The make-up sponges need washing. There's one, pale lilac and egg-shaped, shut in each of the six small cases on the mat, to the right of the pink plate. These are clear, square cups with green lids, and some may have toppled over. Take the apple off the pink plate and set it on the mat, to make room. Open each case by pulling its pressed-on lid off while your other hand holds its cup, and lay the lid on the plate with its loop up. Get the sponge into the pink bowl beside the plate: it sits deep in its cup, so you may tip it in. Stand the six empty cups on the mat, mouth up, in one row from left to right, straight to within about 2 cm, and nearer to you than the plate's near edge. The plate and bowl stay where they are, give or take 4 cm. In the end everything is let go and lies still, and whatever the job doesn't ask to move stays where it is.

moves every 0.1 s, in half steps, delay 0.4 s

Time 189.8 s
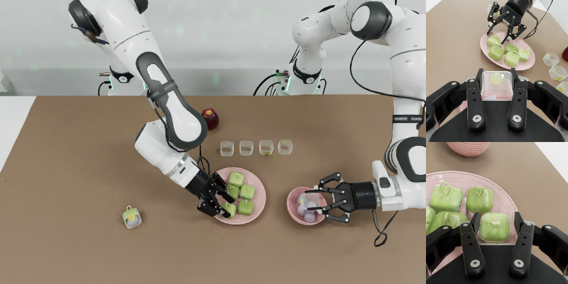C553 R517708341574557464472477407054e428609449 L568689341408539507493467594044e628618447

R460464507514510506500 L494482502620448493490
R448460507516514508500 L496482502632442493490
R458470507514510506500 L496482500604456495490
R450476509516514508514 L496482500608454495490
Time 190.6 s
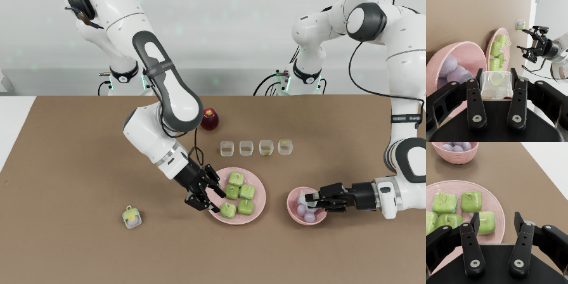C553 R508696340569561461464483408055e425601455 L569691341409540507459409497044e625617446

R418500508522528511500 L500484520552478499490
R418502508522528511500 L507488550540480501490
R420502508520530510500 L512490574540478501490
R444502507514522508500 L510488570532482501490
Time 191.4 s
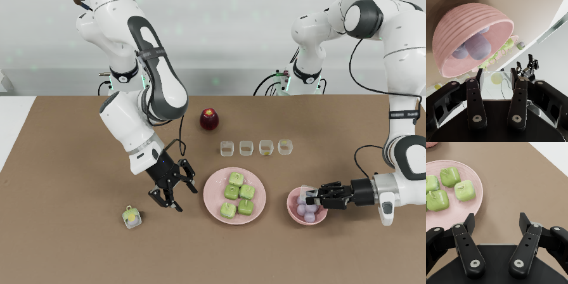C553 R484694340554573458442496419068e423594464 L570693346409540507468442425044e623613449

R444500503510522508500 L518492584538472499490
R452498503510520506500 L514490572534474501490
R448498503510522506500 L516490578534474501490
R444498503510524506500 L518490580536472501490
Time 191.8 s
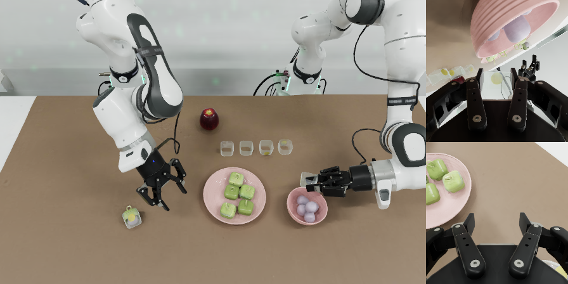C553 R476694340547577457434499425068e422592466 L572694358409540507473453416044e623605455

R452498503508520506500 L516488568532474501490
R450500503506522508500 L518488574534472501490
R446502503506522508500 L518488578536472501490
R454502503506520508500 L514486566532474503490
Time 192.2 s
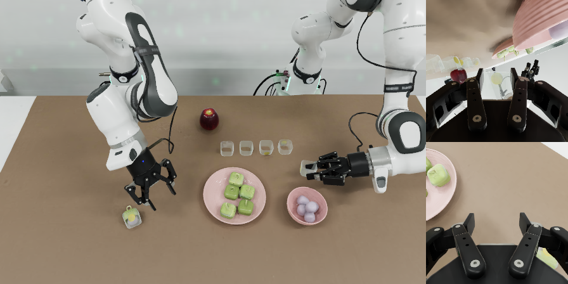C553 R467694340541580456426501433068e421591468 L575696369408540505481468407044e622599462

R456504503506518506500 L516492570528474503490
R458506501504518506500 L516498572526476503490
R464504499504516506500 L516500564524478503490
R470504499502514506500 L515502558518480502490
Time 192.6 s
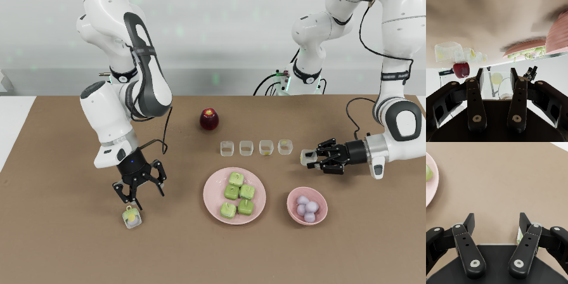C553 R458695340534582454418501442068e420590469 L578698381408540504489483402044e621594469

R480502500502510504500 L513502546512484502490
R488502500500508504500 L509502536508486502490
R492500500500506504500 L507498526504488502490
R494500498500504504500 L508496518502490502490
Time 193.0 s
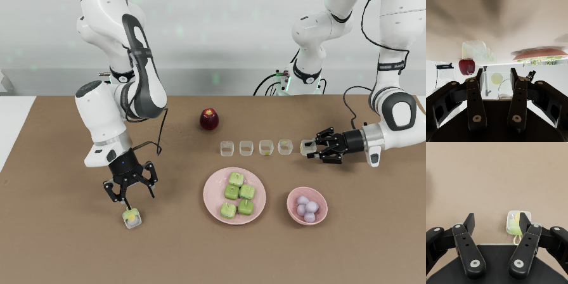C553 R451697340528584454413502450068e420589470 L581701393408540502496495400044e621590475

R496498498 L506492512500492502490
R498498498 L506490508498492502490
R498498496500502504500 L506490506498492502490
R498498496 L506490504498492502490
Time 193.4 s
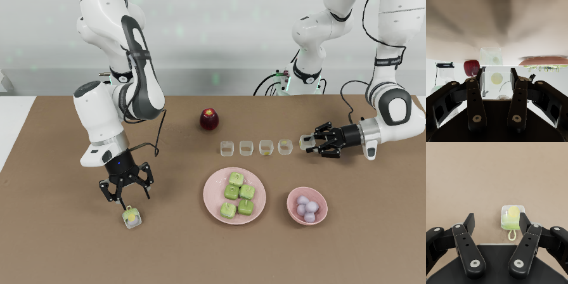C553 R448698340526584453411502454068e420589470 L582704401408540501499500400044e620589477

R498498496500504504500 L506490504498492502490
R498498496 L506490504498494502490
R500498496 L506488498498494502490
R502498496 L504484494498494502490
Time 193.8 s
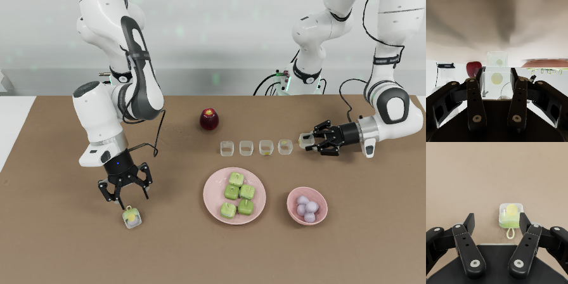C553 R446698340526585453411502455068e420589470 L583706404408540501499501400044e621588478

R504496496 L504482490498494502490
R506496496 L504482490498494502490
R506496496 L504482490498494502490
R506496496 L504482490498494502490
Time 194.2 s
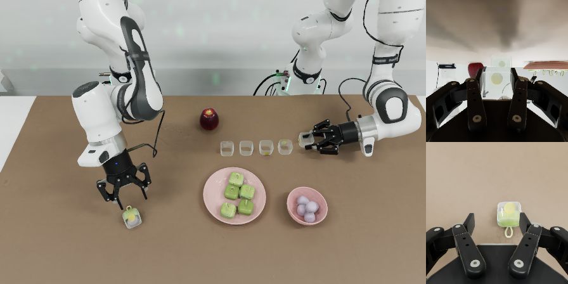C553 R445698340525585453410502456068e420589470 L583707406408540501500501400044e621588478

R506496496 L502482490498494502490
R506496496 L502482490498494502490
R504498496 L502482490498494502490
L500482492498494502490
L498484492
R496500496 L496486494
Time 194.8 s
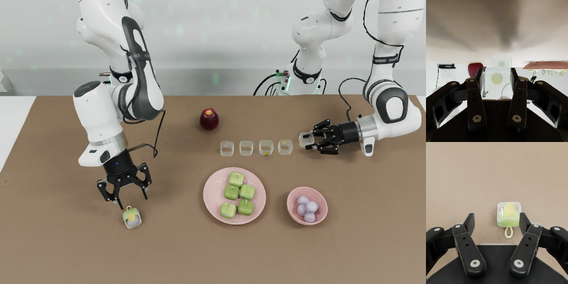C553 R446698340524585453410501456068e420589470 L583707406408540500500501400044e621588478

R498500498 L496488494
L494490494
L496490494
L496492494
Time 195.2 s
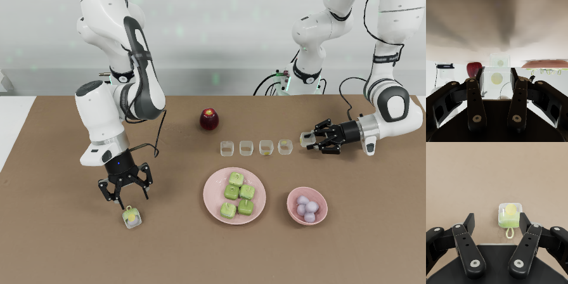C553 R446698340524585453410500456068e421589470 L584706405408540499501500400044e621588479

L496492494
L496490494
L496490494
L496490494
L496490494
L496490494
L494492496
L494494498
L496496500
hold
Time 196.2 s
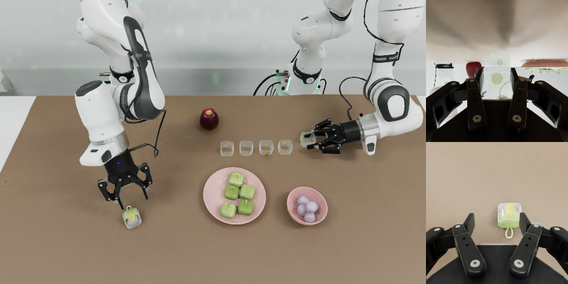C553 R446698340523585453410500456068e420589470 L584706405408540498502500400044e620587480

hold
hold
hold
hold
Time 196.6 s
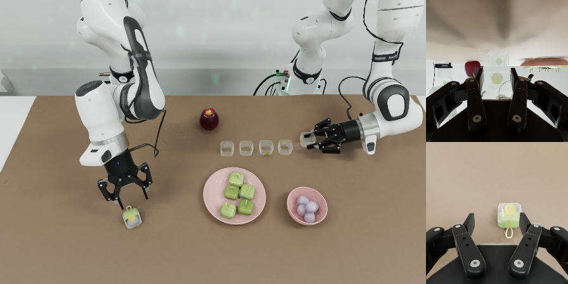C553 R446698340523585453410500456068e420589470 L584705405408539497503500400044e620587480

R492506498 L498502500
R484510496 L498506500
R474524495 L500514500
R466538495 L500522500
R468554495 L500530498
R474560495 L502536496
R480560494 L502540494
R488548494 L502542492
R494540492 L502542490
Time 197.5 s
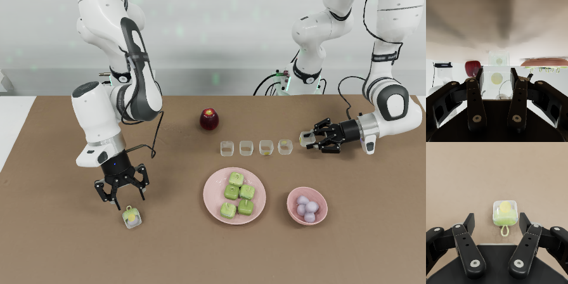C553 R443699340523585453410501457068e420590469 L583705405408539497503500400044e620587480

R498532492 L502542490
R498530492 L502542488
R498530490 L504540488
R498528490 L504538488
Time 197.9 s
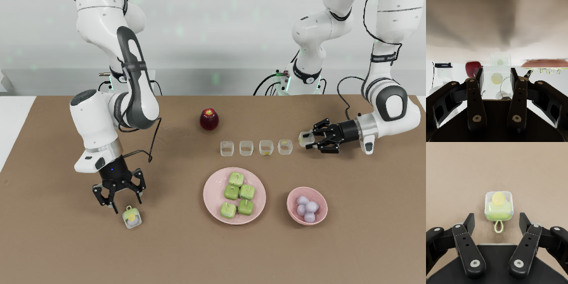C553 R440707340523586453410501457068e419591466 L583707406408539497503500400044e620588479

R498528488 L504538488
R498528488 L504536486
R498524488 L502534486
R498518486 L502532486
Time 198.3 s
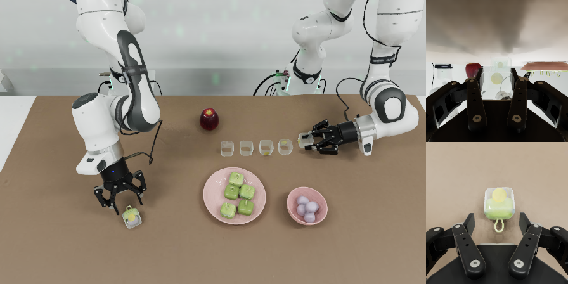C553 R440709341523585453410501457068e420592464 L583709406408539497503500400044e621588478

R498514486 L502530486
R498512486 L504528486
R500510486 L504528486
R500510486 L502524486
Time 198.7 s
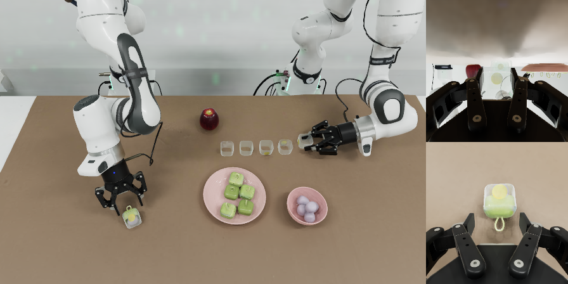C553 R440711341523586454410501457068e420593463 L583710406408539497503500400044e621589477

R500510486 L502520484
R498512486 L502518484
R498512486 L502514486
R498512486 L502512490
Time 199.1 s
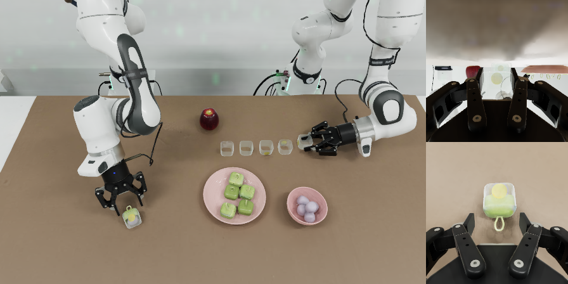C553 R440712341523586454410501457068e420593463 L583711406408539497503500400044e621589476

R498510488 L502510492
R500508490 L502508492
R500506490 L502508492
R500506490 L500508494
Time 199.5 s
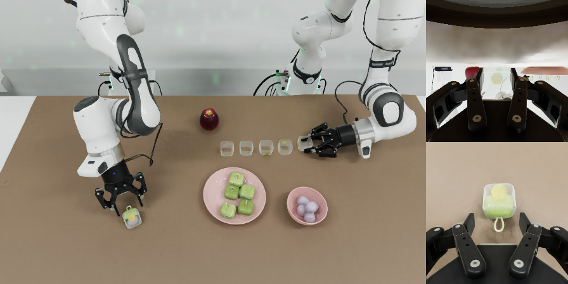C553 R440712341523585453410501457068e420593463 L583712405408539497503500400044e622590475

R500506490 L500508494
R500508490 L500508496
R500508492 L500506496
R500508492 L500506496
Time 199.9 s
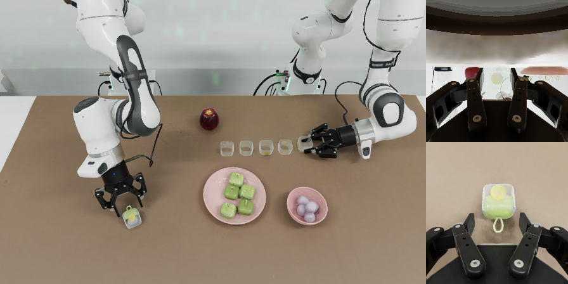C553 R440712340523585453410501457068e420594462 L583713405408539497503500400044e622590475

R498506494 L500506496
R498506494 L500506496
R498504494 L500506496
R500504494 L500506496
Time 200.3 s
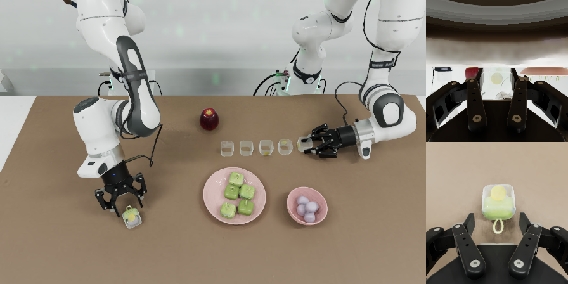C553 R440712340523585453410501456068e420594462 L583713405408539497503500400044e622590474

R500504494 L500504496
R500504494
R500506494
R500506494
R500506494
R500504496
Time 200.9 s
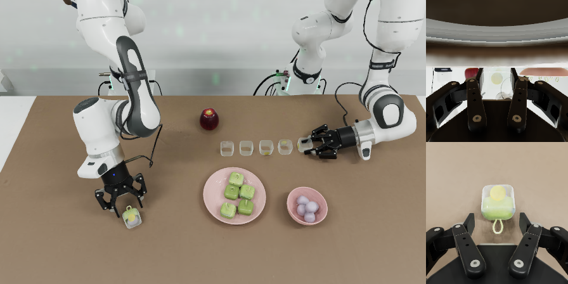C553 R440712340523585453410501456068e420594462 L584713405408539497503500400044e622591474

R500504496
R498502496
hold
hold
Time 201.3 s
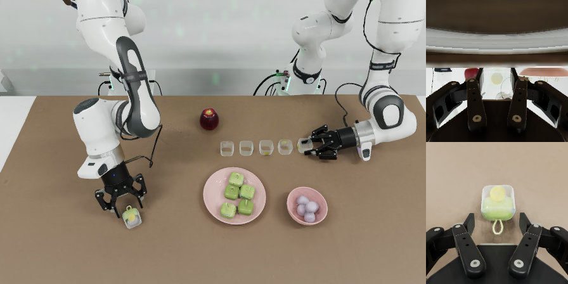C553 R440713340523585453410500456068e420594462 L584714404408539497503500400044e622591473

hold
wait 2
R500502500500500500460 L502498502500500500540
R500502500500500500460 L502498502500500500540
R502500500500500500460 L502498502500500500540
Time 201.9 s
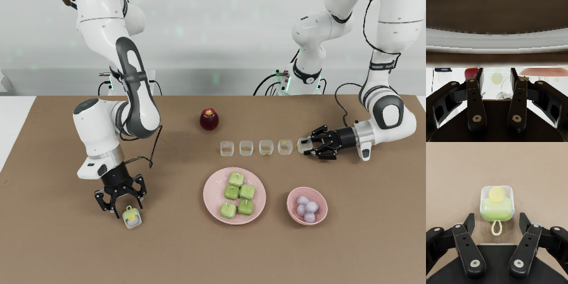C553 R440713339523585453410500456068e420594461 L583714404408539498503500400044e622591473

R500500500500500500471 L502498502500500500534
R500500500500500500475 L502498502500500500520
R500500500500500500475 L502498502500500500507
R500500500500500500475
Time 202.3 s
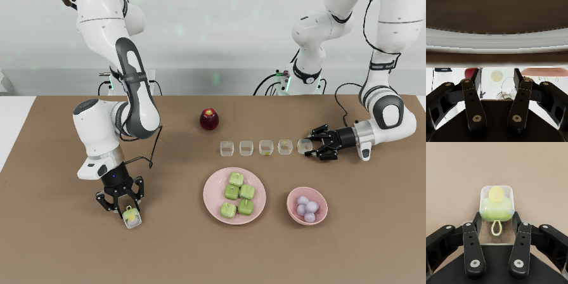C553 R440713339523585453410500456047e420595461 L583714404408539498503500400061e622591473

hold
hold
hold
hold
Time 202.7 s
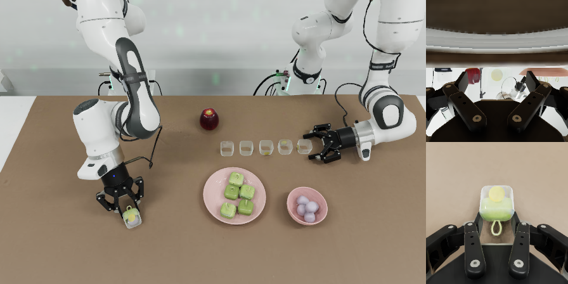C553 R440713339523585453410500456045e420594461 L584714404408539497503500400088e622591473

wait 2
R500488500 L498496502
R500476500 L500494502
R504448502502502498490 L500488502
R506424508504504496490 L502482502
R516404520508512488490 L504472502
R525390533512520480490 L504462504
R535398547517528470490 L504452504
R539412555521532466490 L502446506
R540434565525534465490 L498444508
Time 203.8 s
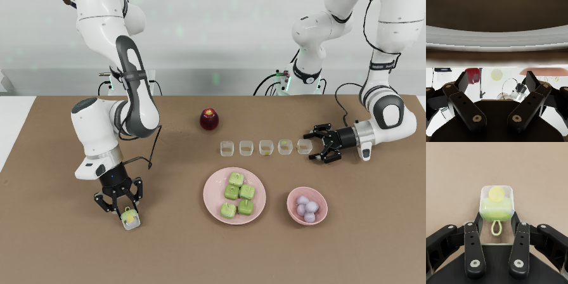C553 R440708337523584452410500457045e420594463 L584713404408539497503500400088e622591474

R540454571527536465490 L494442510504504498500
R542470575529538465490 L488444512506504498500
R546478579531538463490 L480448512506506498500
R548482581531538463490 L472454509506506498500
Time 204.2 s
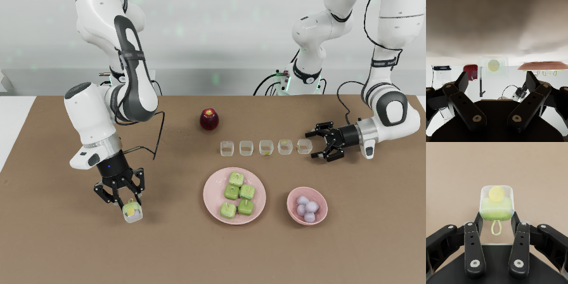C553 R446695337529583453406515469045e419589469 L584709403408538496503498400088e621589476

R550482581531538463490 L466460509506506496500
R550480581531538463490 L456466505506508496500
R552480583533538463490 L450470501506508496500
R552478583533538463490 L442476497504508496500
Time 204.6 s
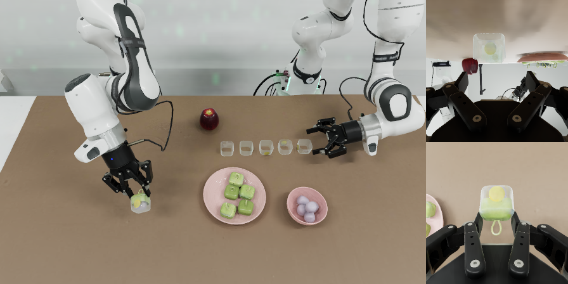C553 R452691343535583456407534489045e418587473 L582702402408538497502497400088e620587480

R552478583535538463490 L438480489504508496500
R552478583535538463490 L436484482504506496500
R550478583535536463490 L435486476504504498500
R550478581537536463490 L433486472504504498500
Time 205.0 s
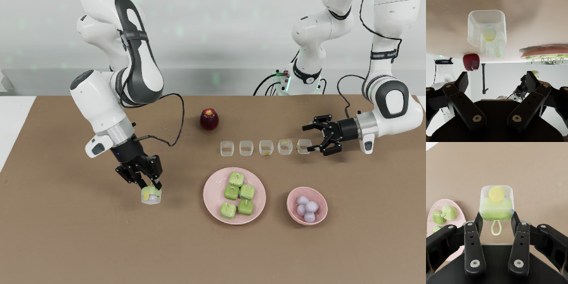C553 R461690350543581460415551514045e418585477 L575697402408539501498498400088e617586482

R550478581537536465490 L431488470
R550478581539536465490 L431490468502502500500
R550478581539534467490 L431492466504502500500
R548478583539534467490 L431494466504504500500
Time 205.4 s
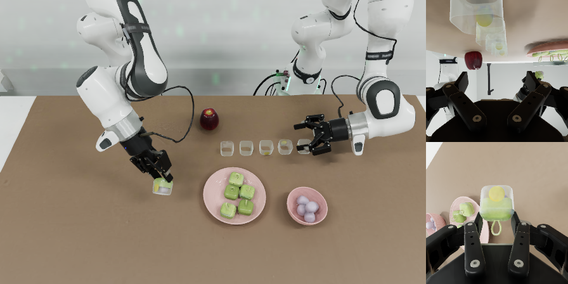C553 R469688355549579463428560534045e418584479 L568695401408540506493499400088e615586482

R548478583541534467490 L431496464
R546478583541534467490 L429498462504502502500
R546478581543532467490 L427502462506502502500
R546478581543532467490 L427502460506504502500
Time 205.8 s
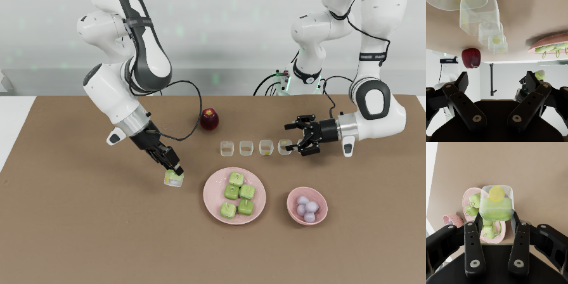C553 R477687362556576467446564555045e417583482 L558693399409540509489498401088e613586482

R546476581543532469490 L427502460506504502500
R546476581545530469490 L427502458506504502500
R546476581545530469490 L427502460506502504500
R544476581547530469490 L427502462506502504500
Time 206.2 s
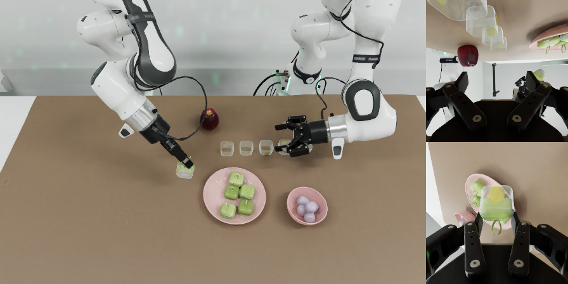C553 R485686368562573470466559573045e417582484 L549691397410541512485498401088e611586480

R544478579547530471490 L425502464506502504500
R544478579547528471490 L427502466
R544476579547528471490 L429502466504500502500
R544476579547526471490 L433502470
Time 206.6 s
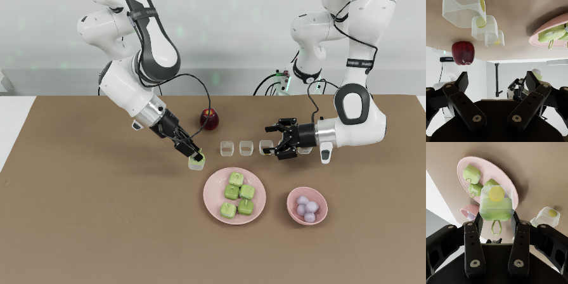C553 R493684375568568474487547587045e417582486 L540690394410541516481498402088e609588477

R542476577549526473490 L439502473506500502500
R554480567545522475490 L445504477506500502500
R561482557539518479490 L453504477506498502500
R549486547528512485490 L463508477506496502500
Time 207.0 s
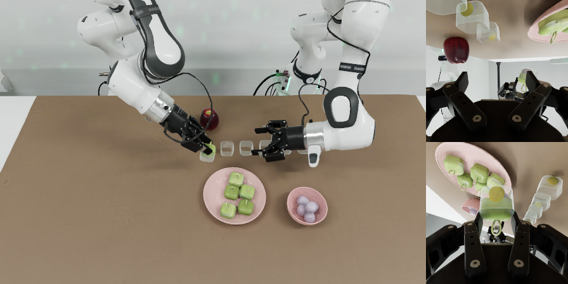C553 R502683381574563477506528596045e418582488 L531690392411540519478498402088e607590473

R545492531520508490490 L470508479506496502500
R542496517514506494490 L474506481506496502500
R540498507510504496490 L476506483506496502500
R538502503510504498490 L476506483506496502500
